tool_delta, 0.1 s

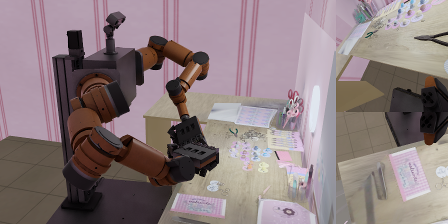R 94 730 1274, -14 97 18, -95 -9 -29, 51, tips -96 -74 149, -103 -125 153, -80 -143 150, -37 -90 43, -19 -109 34. L 127 839 1656, 28 88 38, 67 11 -73, 50, tips -97 74 149, -105 122 138, -80 143 148, -37 91 42, -18 109 35. Base. Camera 856, 0 34 94, 100 0 0

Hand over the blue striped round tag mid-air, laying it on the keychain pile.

R500500500500500500499t500500500i499499500m500500500r500500500l500500500 L509493505501499499499t500500500i500500500m500500500r500500500l500500500 B500500500
